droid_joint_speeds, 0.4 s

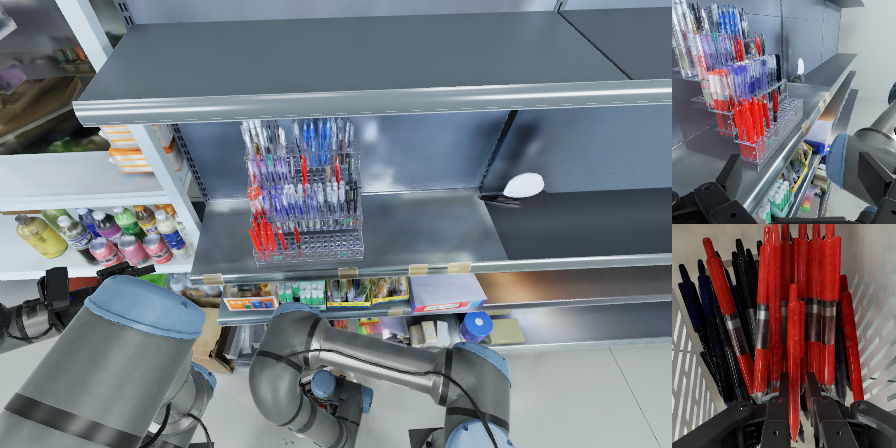R joints -20 -187 -109 28 86 -31, 270 -26 87, 8 0 -100, 98 17 8, 15. L joints -19 -75 -125 -146 47 169, 326 290 884, 41 -89 -18, -91 -42 0, 88. Camera -44 -58 1525, 62 -3 -78, -5 -100 -1

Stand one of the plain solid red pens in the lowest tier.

[0.01, 0.00, 0.01, -0.02, 0.00, 0.01, 0.83, 0.00, 0.00, 0.00, 0.00, 0.00, 0.00, 0.00]
